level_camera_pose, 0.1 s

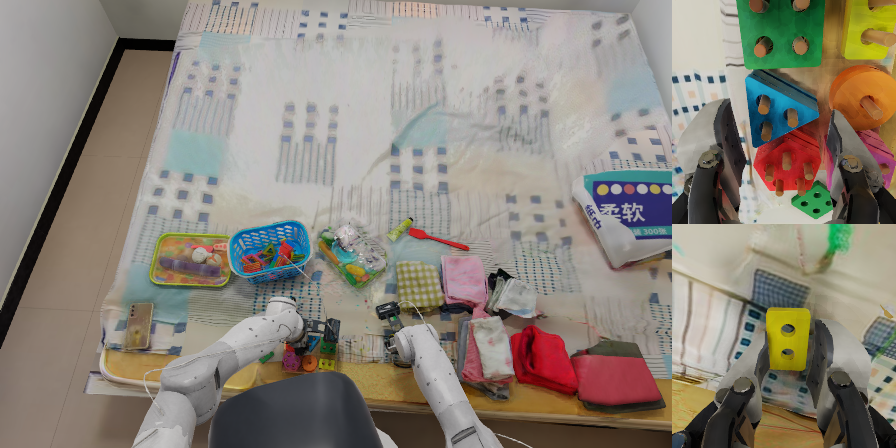R 194 1416 347, -9 96 26, 95 0 32, 26. L -76 1380 332, 27 96 -2, -9 0 -100, 60. Camera 1428, 0 88 47, 100 0 0
R549854337491596526595500532026 L481845333527596498491500400060

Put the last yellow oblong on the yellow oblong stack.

R547848336491596526595500532020 L481839333527596497491500400061
